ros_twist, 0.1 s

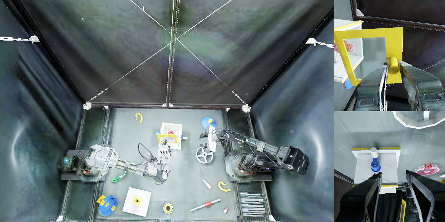R 126 -190 131, 7 56 -83, -99 10 -2, 35. L 107 13 237, 98 -7 -20, 20 12 97, 15. Camera -230 48 1236, 46 -3 -89, 0 -100 3

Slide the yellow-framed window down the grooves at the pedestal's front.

right_twist: {linear: {x: 0.000, y: 0.000, z: 0.000}, angular: {x: 0.00, y: 0.00, z: 0.00}}
right_gripper: {position: 0.036}
left_twist: {linear: {x: 0.001, y: -0.035, z: -0.020}, angular: {x: 0.13, y: -0.24, z: -0.05}}
left_gripper: {position: 0.000}
